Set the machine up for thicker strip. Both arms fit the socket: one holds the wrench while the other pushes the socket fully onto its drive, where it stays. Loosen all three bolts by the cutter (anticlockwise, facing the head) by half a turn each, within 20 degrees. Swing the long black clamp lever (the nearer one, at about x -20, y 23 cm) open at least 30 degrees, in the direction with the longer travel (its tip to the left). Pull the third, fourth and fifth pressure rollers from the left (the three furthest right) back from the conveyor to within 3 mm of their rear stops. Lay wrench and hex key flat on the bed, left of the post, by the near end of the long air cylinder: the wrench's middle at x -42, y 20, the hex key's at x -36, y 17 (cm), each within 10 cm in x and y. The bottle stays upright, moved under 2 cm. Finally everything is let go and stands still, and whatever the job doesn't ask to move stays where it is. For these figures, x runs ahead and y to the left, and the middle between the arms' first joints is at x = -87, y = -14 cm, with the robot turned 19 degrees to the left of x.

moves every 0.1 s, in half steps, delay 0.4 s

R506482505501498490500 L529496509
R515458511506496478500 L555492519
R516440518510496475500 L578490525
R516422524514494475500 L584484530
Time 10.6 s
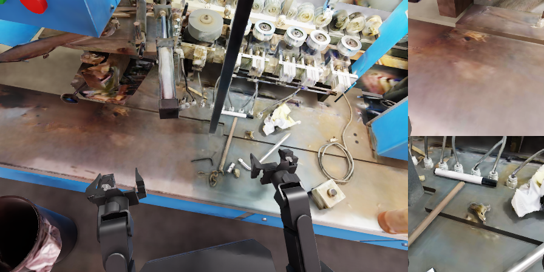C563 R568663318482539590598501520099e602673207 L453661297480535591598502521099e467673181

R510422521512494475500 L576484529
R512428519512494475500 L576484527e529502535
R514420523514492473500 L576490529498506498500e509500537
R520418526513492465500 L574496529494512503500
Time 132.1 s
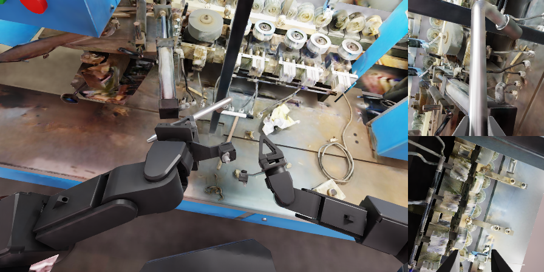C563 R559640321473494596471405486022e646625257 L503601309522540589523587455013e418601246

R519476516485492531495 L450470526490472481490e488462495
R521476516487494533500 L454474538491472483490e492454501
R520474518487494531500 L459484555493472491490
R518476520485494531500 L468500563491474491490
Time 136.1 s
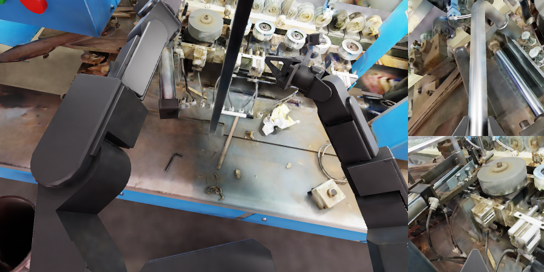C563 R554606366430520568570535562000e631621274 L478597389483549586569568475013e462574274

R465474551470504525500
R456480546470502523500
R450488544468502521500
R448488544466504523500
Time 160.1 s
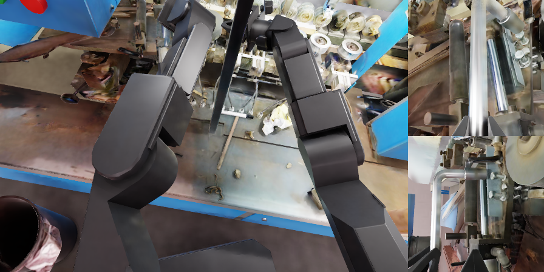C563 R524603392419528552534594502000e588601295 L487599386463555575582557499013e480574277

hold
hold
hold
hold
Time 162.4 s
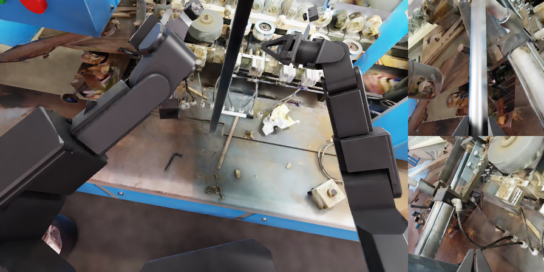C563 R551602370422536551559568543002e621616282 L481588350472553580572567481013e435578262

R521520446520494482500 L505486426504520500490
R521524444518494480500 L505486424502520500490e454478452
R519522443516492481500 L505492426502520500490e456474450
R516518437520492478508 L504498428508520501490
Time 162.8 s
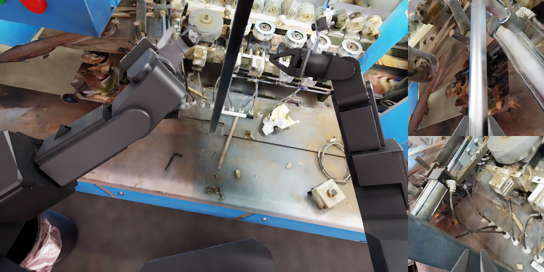C563 R556603361423538552564555554008e630619275 L480589336479553582567569473013e425575255

R516522431524490476508 L508510428510522495490
R509520445516492483505e531510463 L509516449504516496490
R500518450514494483505e521510472 L513534467511512493490e482522480
R489506445520492482505 L524550480519512488490e489542489
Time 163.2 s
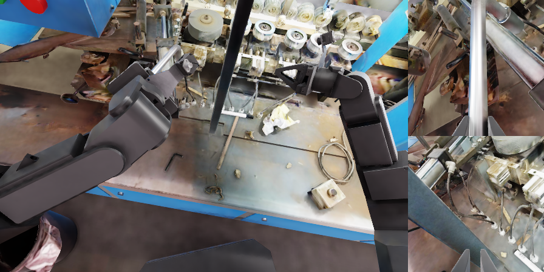C563 R560605352426540554567539563009e638620269 L481588322490552585564569465013e416573246

R486504451515490485500 L514550479510510495490
R483500460513494485505 L515566487507508493490
R473498463514496483505 L518562502517506487490
R462498456513490485500 L518560500515506487490
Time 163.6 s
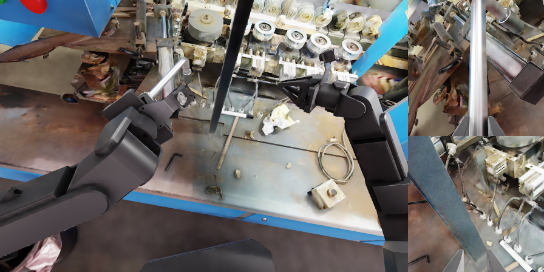C563 R561608343429542556568522570018e643621263 L483591313502543590564569466013e411577240

R449486461515490487505 L512548495
R440474471515492487505 L506520499
R427464467515490489500 L502486502
R423462467517490489506 L502484504
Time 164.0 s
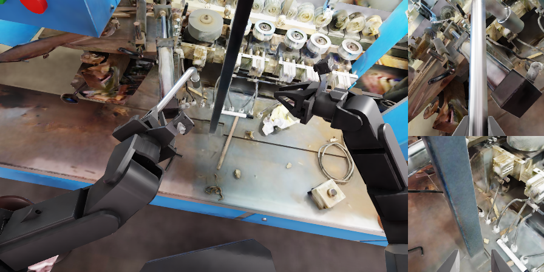C563 R558607336431543558567509574023e644620262 L486601312510532594567568470013e410586239

R424468469517490489505 L502484504
R424466469515490489500 L502486504
R424466469515490489505 L502488502
R424464471517490489505e440492545 L502492502
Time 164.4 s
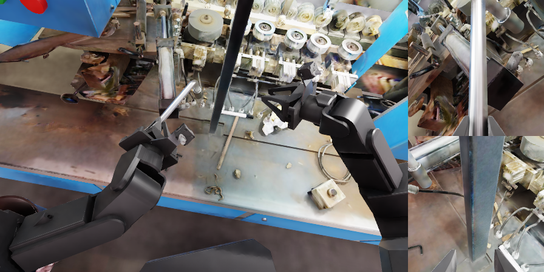C563 R548604332433544559565497576029e639620268 L487608311511534593567567468013e410591239

R428468471515492489500e440490543 L502496502
R452478478509494495500 L502496502
R463486489508494497500
R466492501509498495500
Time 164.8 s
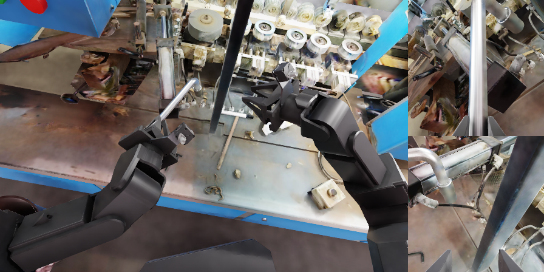C563 R535599328434544561561485578035e630618276 L487606311511532594567567469013e410591239

R462496503507498495500
R468494503
R485502513
R492506519
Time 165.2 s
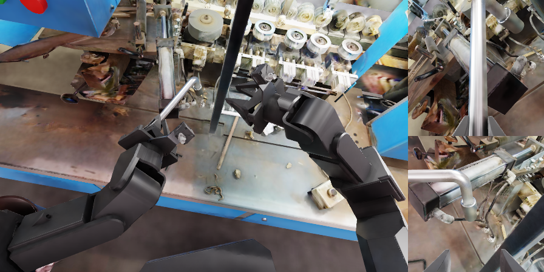C563 R525596325434544561558478579036e622617281 L487606311511532594567567469013e410591239

R488506519
R489506515
R491504515
R491504515
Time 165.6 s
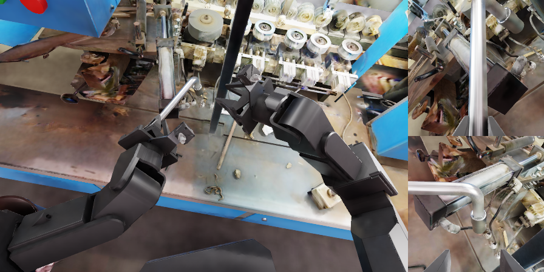C563 R520596325433544561556476579036e617617283 L487606311511532594567567469013e410591239

R489504515
R493500511
R499498510
R501496508
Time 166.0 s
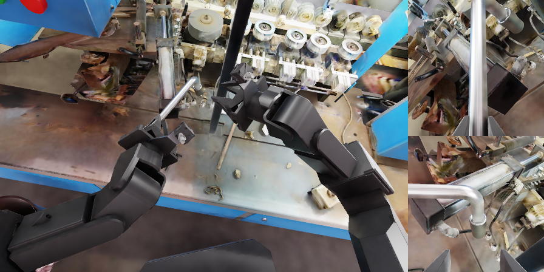C563 R518598327434544561556476579036e616617284 L487606311511532594567567469013e410591239

R501496506
R501496506
R501496506
R502498504
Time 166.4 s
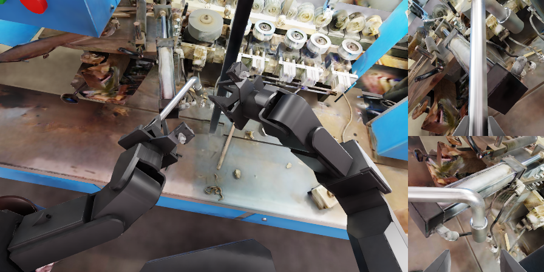C563 R517599328434544560556476579036e615617284 L487605311511532594567567469013e410591239

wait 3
R485506515502502498500
R469514527502502496500
R459520530498500496500
R463518527498500496500
R480512520
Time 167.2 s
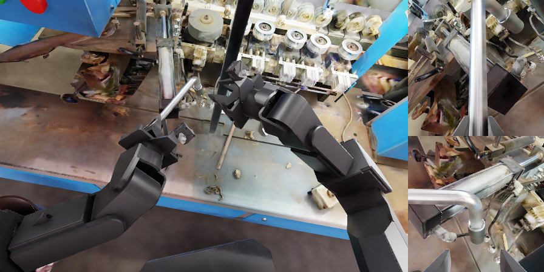C563 R517598329434543562557475578036e614617285 L487605311512532594567567469013e410591239

R484510517
R485510515
R483512513
R487506507
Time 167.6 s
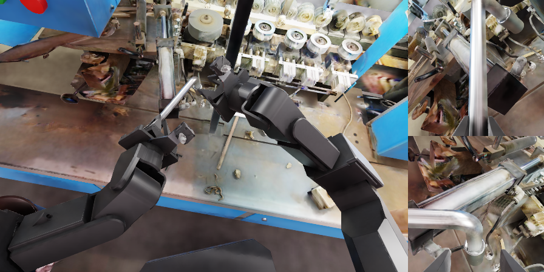C563 R510601335436545562557473578036e609616287 L487605311512532594567567469013e410591239

R490506505
R489504507
R487506509
R485506509
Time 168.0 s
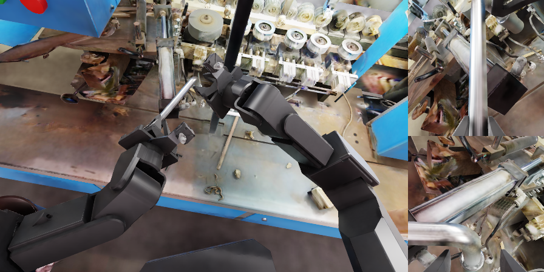C563 R508603337436545562557473578036e606616288 L487605311512532594567567469013e410591239

R489506507
R492504501
R496502500
R496500498
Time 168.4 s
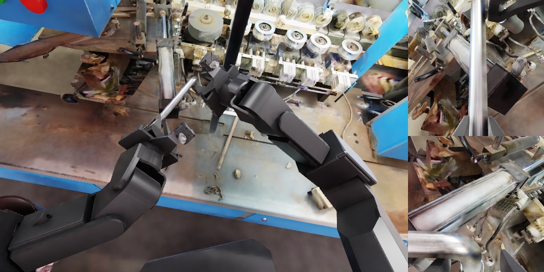C563 R506604339436545562557473578036e605616288 L487605311512532594567567469013e410591239

R496500498
R496500498
R496500498
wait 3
R498500500500500500463
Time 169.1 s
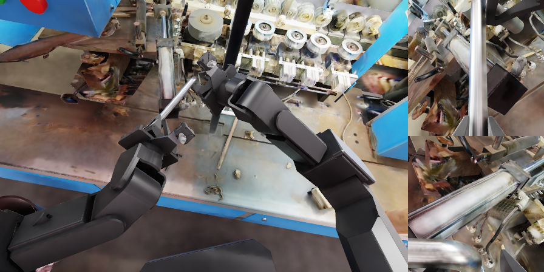C563 R505605340436545562557473578036e604616288 L487605311512532594567567469013e410591239

R498500500500500500463
R500498500502500500477
R502498500500502500485 L502504498
R502498500500502500485 L502504498
R502496500502500502485
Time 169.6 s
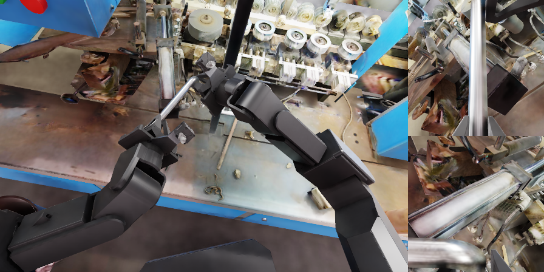C563 R505605339436545562556472578019e604616288 L487605311511532594567567469013e410591239

hold
hold
L500504500
L500504500
